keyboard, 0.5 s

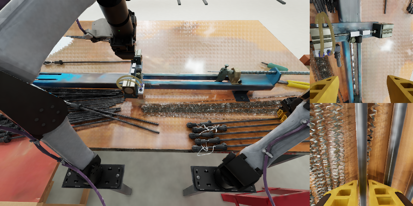R 573 538 318, 0 100 0, 8 0 -100, 8. L -91 246 431, 0 87 50, 2 -50 87, 57. Camera 551, -1 80 61, 100 1 0

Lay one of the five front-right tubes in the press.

R> a29 r107 w32 i4 e2 x8
